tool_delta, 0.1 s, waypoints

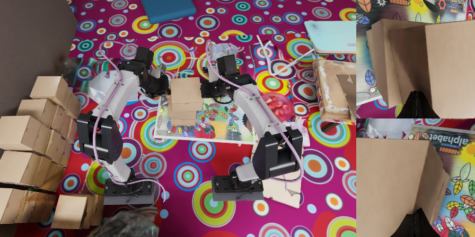R 85 701 489, -48 77 42, 87 39 29, 0. L -53 703 485, 55 81 19, 83 -55 -6, 0. Camera 919, -2 89 46, 100 2 0

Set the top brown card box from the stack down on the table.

R514483468505499499500 L507541482495499501500
